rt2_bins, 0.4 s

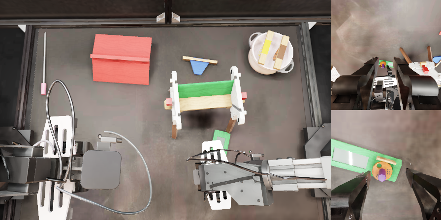R -26 -130 40, 0 -26 -97, -100 -9 2, 55. L -2 140 243, 0 -30 -95, 100 0 0, 21. Camera 4 -1 705, 20 1 -98, -1 -100 -1

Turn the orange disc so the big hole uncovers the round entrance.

0 129 128 127 128 128 128 255 128 128 128 128 128 128 158
